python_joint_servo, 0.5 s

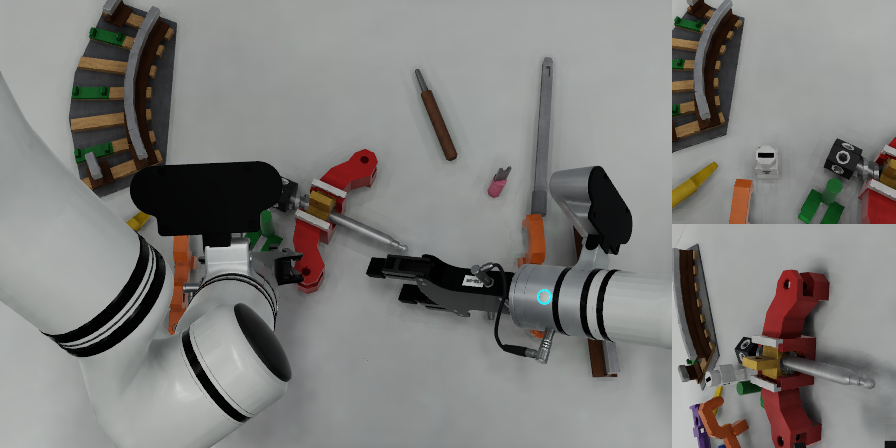R joints 37 86 11 68 14 20 -52, 327 -49 55, 27 74 -61, -22 -57 -79, 53. L joints -99 -98 10 -105 -44 60 33, 335 87 112, 49 2 -87, 4 -100 -1, 26. Camera 110 14 790, 35 0 -93, 0 -100 0
right.servo_j([0.650, 1.509, 0.191, 1.188, 0.250, 0.347, -0.902])
right.gripper.move(0.053)
left.servo_j([-1.734, -1.703, 0.167, -1.834, -0.763, 1.054, 0.578])
left.gripper.move(0.026)

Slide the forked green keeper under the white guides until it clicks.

right.gripper.move(0.054)
left.servo_j([-1.667, -1.743, 0.214, -1.677, -0.714, 0.960, 0.634])
left.gripper.move(0.025)
